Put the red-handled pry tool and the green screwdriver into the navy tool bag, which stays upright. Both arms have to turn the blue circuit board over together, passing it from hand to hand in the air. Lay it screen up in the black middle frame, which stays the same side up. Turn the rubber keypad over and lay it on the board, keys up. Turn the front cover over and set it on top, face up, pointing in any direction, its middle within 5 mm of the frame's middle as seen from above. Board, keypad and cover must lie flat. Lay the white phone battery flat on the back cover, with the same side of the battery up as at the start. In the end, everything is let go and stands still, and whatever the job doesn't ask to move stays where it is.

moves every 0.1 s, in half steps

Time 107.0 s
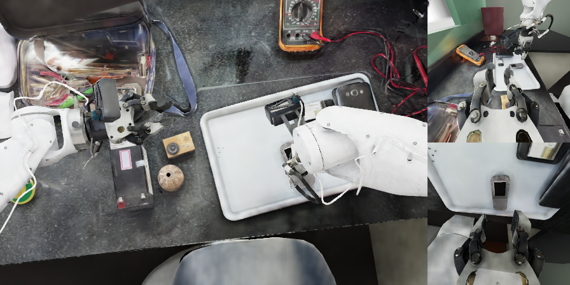C579 R544768288499600501593500537056e607666260 L481740308598500519519500402019e387704233

hold
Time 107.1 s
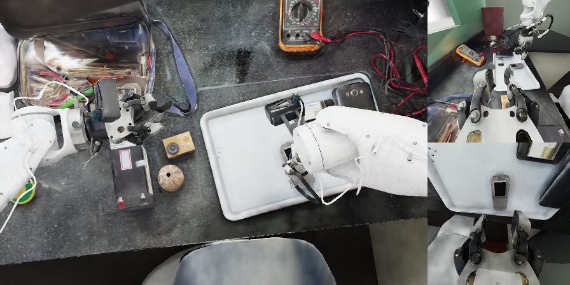C579 R544768288499600501593500537056e607666260 L481740308598500519519500402019e387704233

done
